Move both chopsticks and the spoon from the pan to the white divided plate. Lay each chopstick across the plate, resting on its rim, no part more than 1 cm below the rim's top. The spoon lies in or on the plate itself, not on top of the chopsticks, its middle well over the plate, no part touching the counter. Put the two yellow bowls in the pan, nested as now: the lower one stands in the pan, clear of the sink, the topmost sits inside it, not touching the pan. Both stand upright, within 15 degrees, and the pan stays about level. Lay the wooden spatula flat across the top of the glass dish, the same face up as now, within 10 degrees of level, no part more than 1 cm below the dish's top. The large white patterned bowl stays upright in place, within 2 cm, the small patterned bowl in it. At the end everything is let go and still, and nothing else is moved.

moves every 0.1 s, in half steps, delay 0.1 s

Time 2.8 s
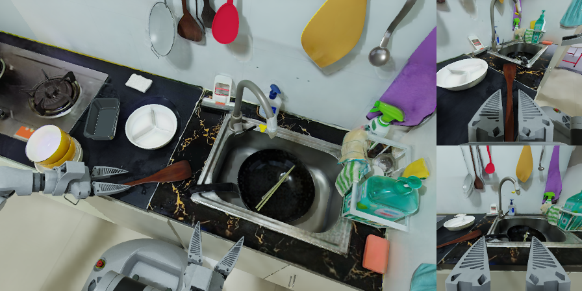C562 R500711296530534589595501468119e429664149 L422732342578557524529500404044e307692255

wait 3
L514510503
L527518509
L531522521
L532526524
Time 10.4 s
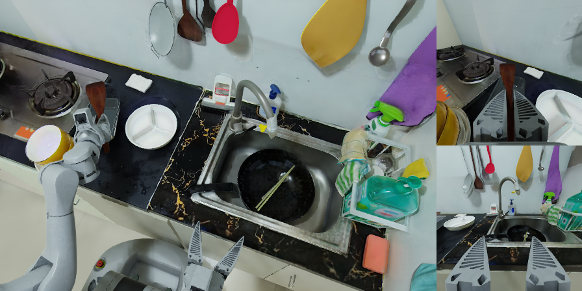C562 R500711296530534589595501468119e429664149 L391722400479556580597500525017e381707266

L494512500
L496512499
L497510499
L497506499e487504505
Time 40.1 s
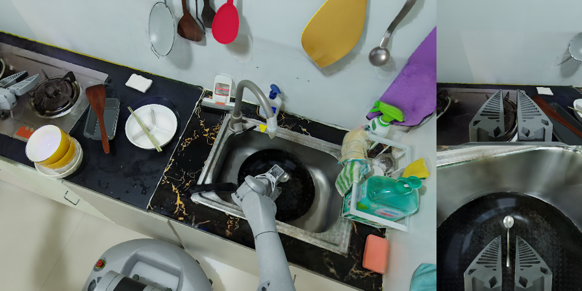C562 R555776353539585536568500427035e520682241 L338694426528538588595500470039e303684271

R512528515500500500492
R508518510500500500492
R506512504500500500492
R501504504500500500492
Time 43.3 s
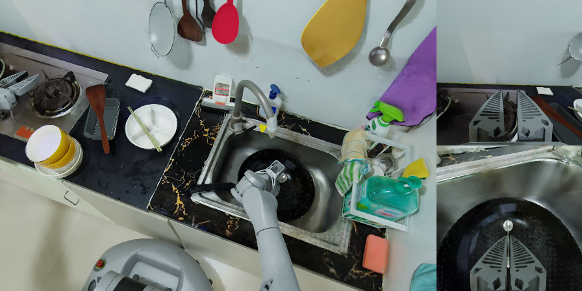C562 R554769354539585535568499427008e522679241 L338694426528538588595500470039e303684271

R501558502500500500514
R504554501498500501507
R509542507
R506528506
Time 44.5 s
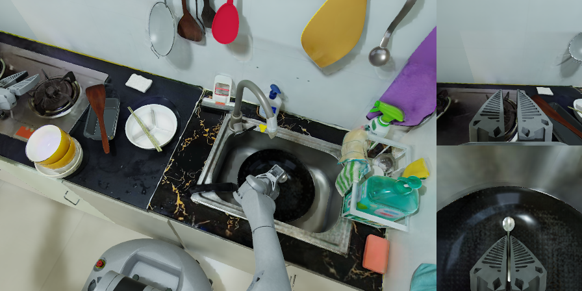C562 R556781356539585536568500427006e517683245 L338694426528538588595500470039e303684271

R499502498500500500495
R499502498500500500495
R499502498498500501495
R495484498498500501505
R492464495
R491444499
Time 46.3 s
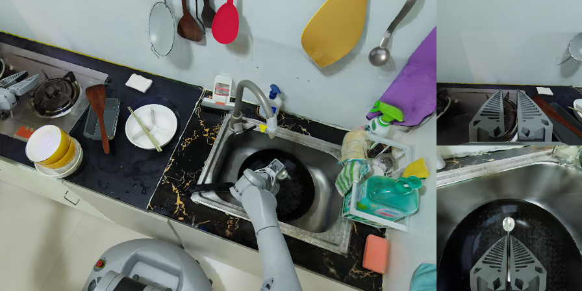C562 R553767354539585535568499427005e524677241 L338694426528538588595500470039e303684271

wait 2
R489464493504492499500
R478426487505482496500
R476408481506478494500
R474408475504478494500
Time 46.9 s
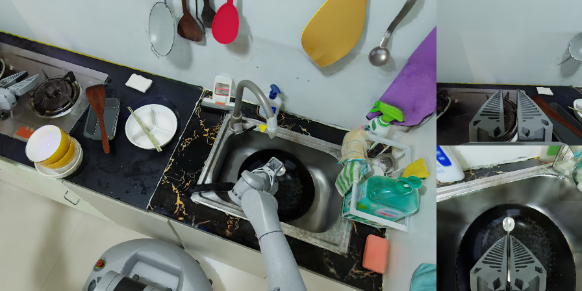C562 R549757354537583541574501433005e528673236 L338694426528538588595500470039e303684271

R468410477504478494500
R463410481506476494500
R450412491507474495500
R439420497505472496500
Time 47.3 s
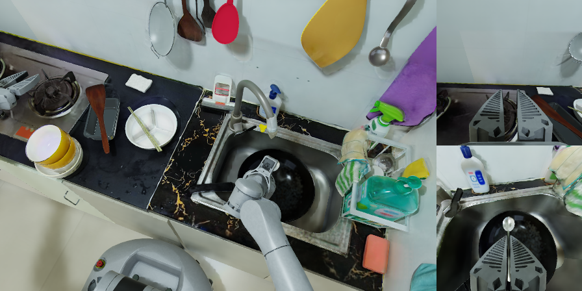C562 R541739350532580550584500446005e533665226 L338694426528538588595500470039e303684271

R436438506505474496500
R438452510503478497500
R442462510503480497500
R442468515504480499500
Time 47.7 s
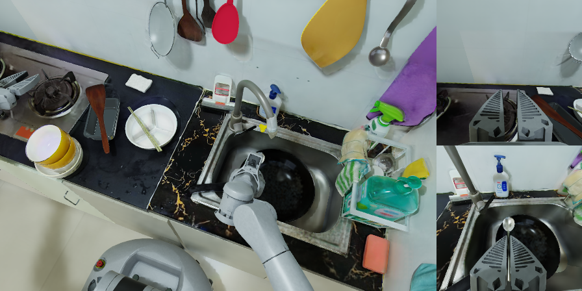C562 R528728350524579557592500461005e535661224 L338694426528538588595500470039e303684271

R437472519502480499500
R438474523501482497500
R435476526502480499500
R431480527502478499500
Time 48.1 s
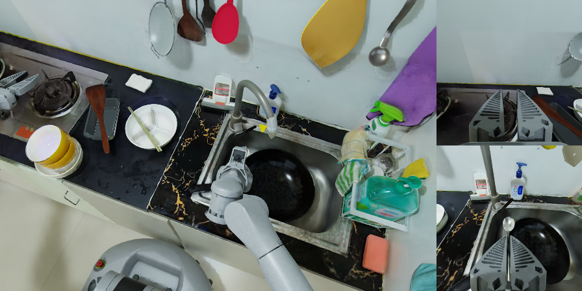C562 R515724353517578560596500473005e535661228 L338694426528538588595500470039e303684271

R436484528501480497500
R437488531499480498500
R436492534497478499500
R440490535499478498500
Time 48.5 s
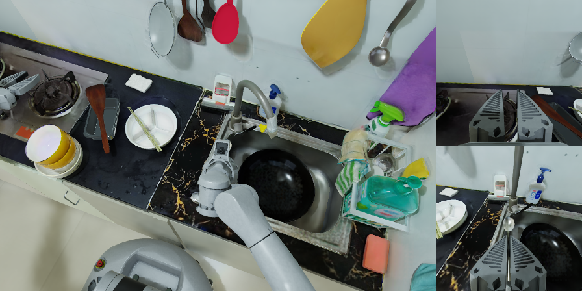C562 R502721359508578562599499488005e533662235 L338694426528538588595500470039e303684271

R439492537499478498500
R438496540497478499500
R442494538497480499500
R442494540497480499500
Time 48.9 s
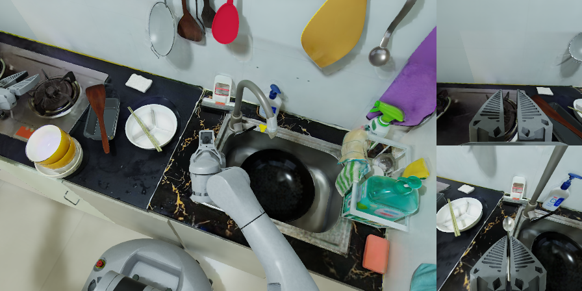C562 R490721366499579561600499503005e530663246 L338694426528538588595500470039e303684271

R439498543497478499500
R440498541497480499500e476486558
R440498539497480499500e472484557
R442490547497480499500
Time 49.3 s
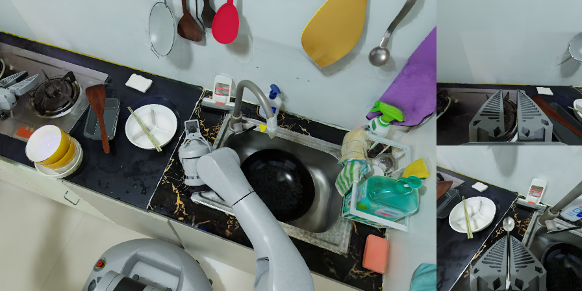C562 R477721373491581558599499517005e525662257 L338694426528538588595500470039e303684271

R445496541497480499500
R442496540497480499500
R438498540497478497500
R442498538497480497500
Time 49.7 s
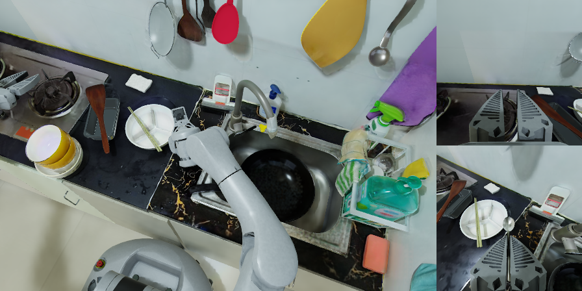C562 R466721381483582555595499531005e518659268 L338694426528538588595500470039e303684271

R442496538496480499500
R442496540496480499500
R440496541497480499500
R440496539497480499500e453458545
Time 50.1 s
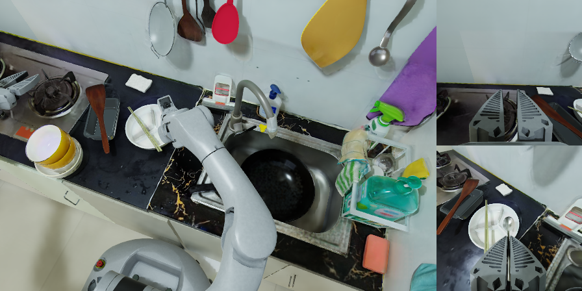C562 R454722388476584549589499545005e508654278 L338694426528538588595500470039e303684271

R441502543497482499500e447462543
R448498551502486499500
R464498530502492499500
R476514522500494500500
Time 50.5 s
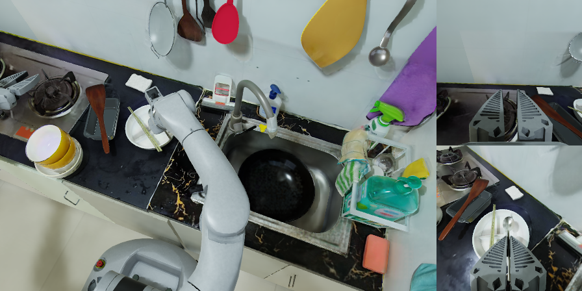C562 R445723395471585545584500554005e499649286 L338694426528538588595500470039e303684271

R482526521
R480524520
R483520512
R488524507
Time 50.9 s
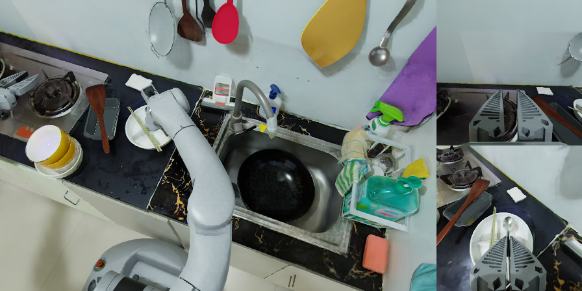C562 R440726400470585544583500556005e493649288 L338694426528538588595500470039e303684271

R491526505
R493522505
R494520502
R494520502
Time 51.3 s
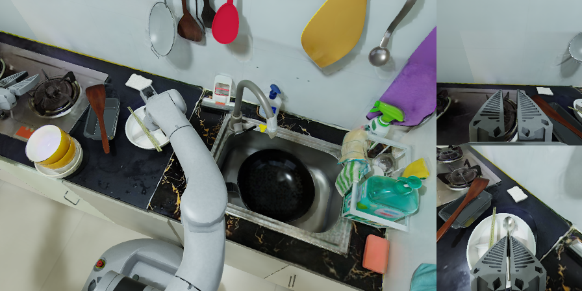C562 R439729401470585544583500556005e490650289 L338694426528538588595500470039e303684271

R496520499
R496518501
R496518501
R496514499
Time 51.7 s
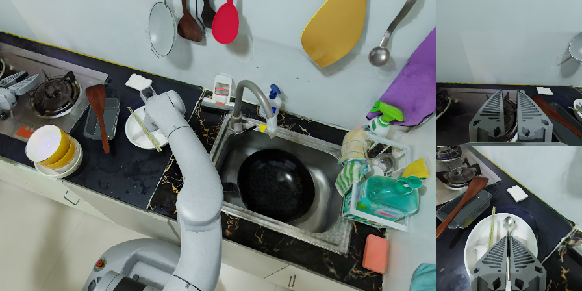C562 R438731402470585544583500556005e488651289 L338694426528538588595500470039e303684271

R497512497
R501510497
R501510497
R501508496
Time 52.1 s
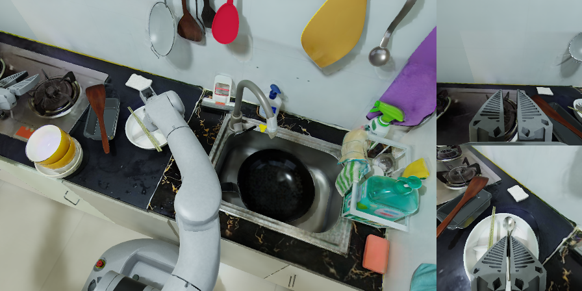C562 R438732403470585544583500556005e487651290 L338694426528538588595500470039e303684271

R501508496
R501506497
hold
hold
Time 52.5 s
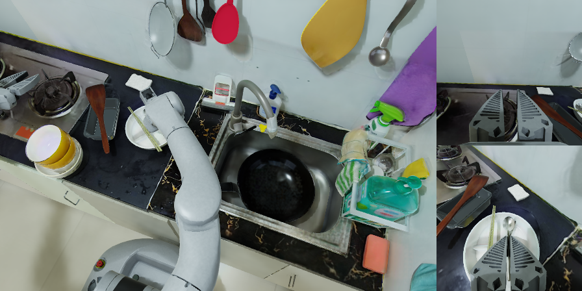C562 R438733402470585544583500556005e487652289 L338694426528538588595500470039e303684271

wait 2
R500508500
R500516500
R498512501500498500517
R497506499500498500517
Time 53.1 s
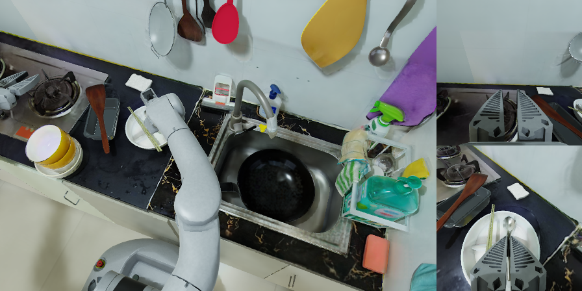C562 R438735402470585544583500556008e487652289 L338694426528538588595500470039e303684271

R498500501500500500511
hold
hold
hold
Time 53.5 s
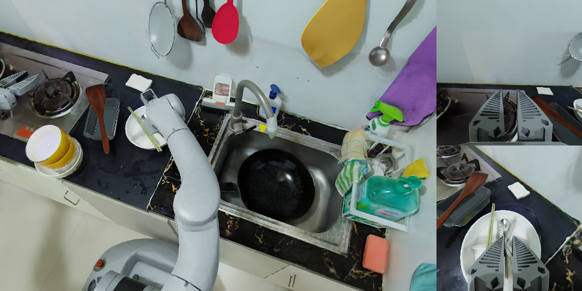C562 R438735402470585544582500557021e487652289 L338694426528538588595500470039e303684271

hold
R502474495
R505452492
R509432495
R511432494
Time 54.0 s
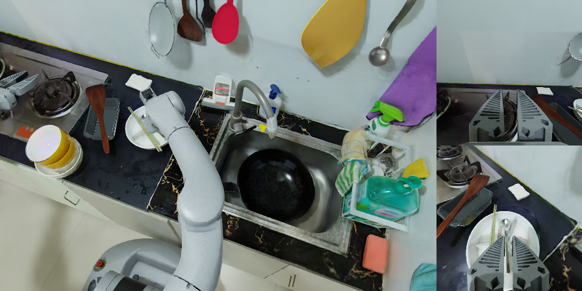C562 R438732401470585543582500557021e488651289 L338694426528538588595500470039e303684271

R506456498
R503478503
R501490502
R501490502
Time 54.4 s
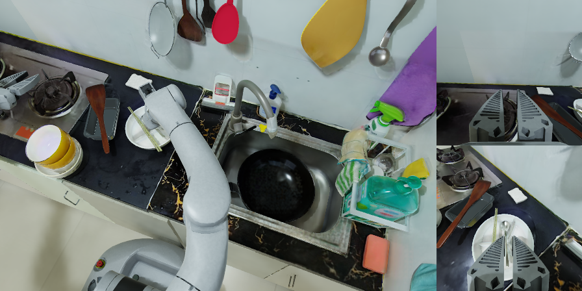C562 R439724400470585543582500557021e491648289 L338694426528538588595500470039e303684271

R499492503
R498492501
R498494501
R498496501
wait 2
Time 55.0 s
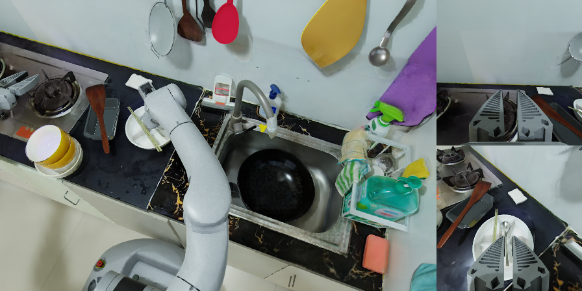C562 R439724400470585544582500557021e492647289 L338694426528538588595500470039e303684271

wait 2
R479488482502492499506
R458478462504486499505
R454474455504484501500
R456478454502484499505
R454478455502484499505
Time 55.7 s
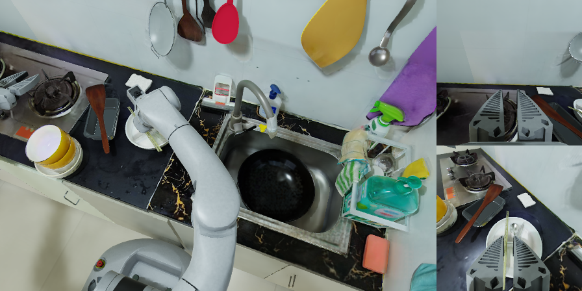C562 R431719393466584542577498564026e496646288 L338694426528538588595500470039e303684271

R453474458504484499500
R454476455504484499506
R451476454504482501506
R455474457504482501500
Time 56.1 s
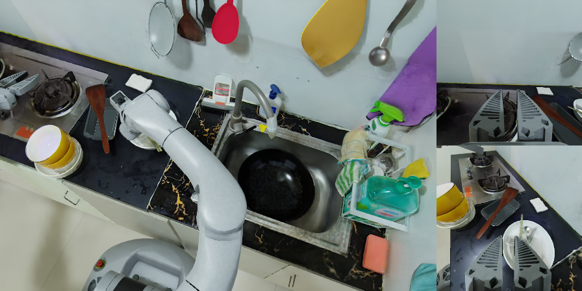C562 R421714384462583540569497573033e499645287 L338694426528538588595500470039e303684271

R453474458504484501505
R449472455504484501505
R451476454504484499500
R452476456504484499505
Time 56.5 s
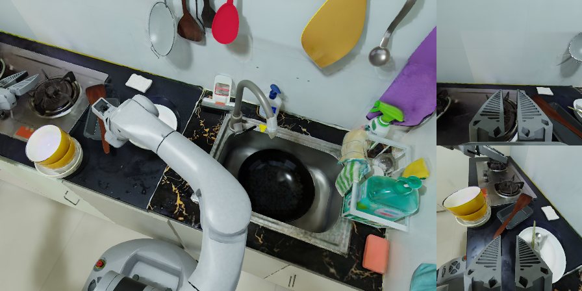C562 R411709374457582537560495580038e500644286 L338694426528538588595500470039e303684271

R450474456504482499505e501474504
R448474457504482499500e499472504
R446476458506482498505
R441480455504482499500
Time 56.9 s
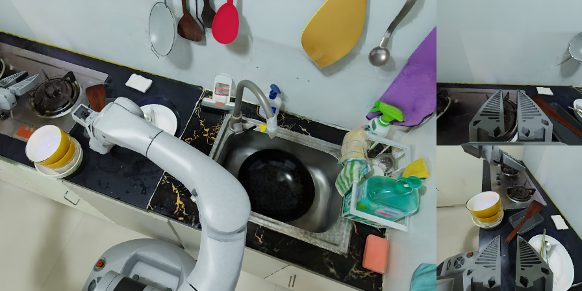C562 R401704366454582534550492586043e500640287 L338694426528538588595500470039e303684271

R442480457504482499500
R441480460504480499500
R437482461504480499500
R436484466503480497500
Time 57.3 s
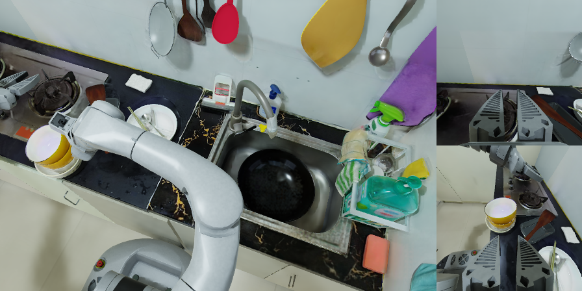C562 R390700358450581530538489592046e496636289 L338694426528538588595500470039e303684271

R433488469505480496500e463468516
R432490476505480496500
R432490478505480496500
R441494483504482494500
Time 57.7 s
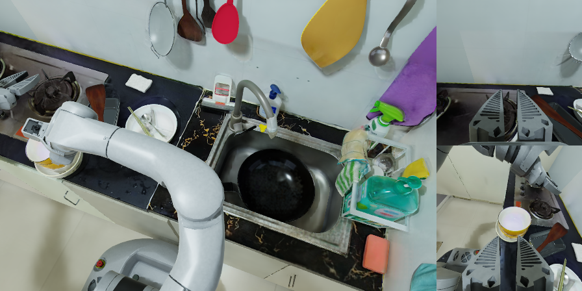C562 R376697351448582525525486596046e489631292 L338694426528538588595500470039e303684271

R450498486502484495500
R458498490503488497500
R473500495503492497500
R479502495501494497500
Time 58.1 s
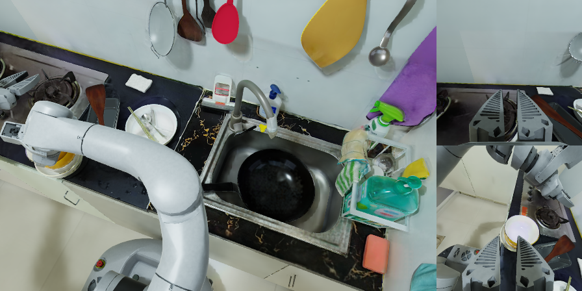C562 R367696348448583521515484598046e481628294 L338694426528538588595500470039e303684271

R480502497501494497500
R482504496501494497500
R485502499
R489502500502496499500
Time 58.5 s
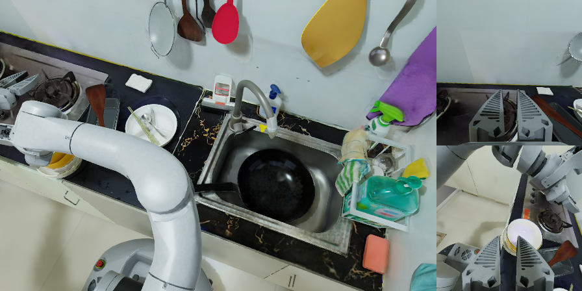C562 R363695347448583520511483598046e477626294 L338694426528538588595500470039e303684271

R489504500
R490504497501496497500
R489504498
R492502501502496499500
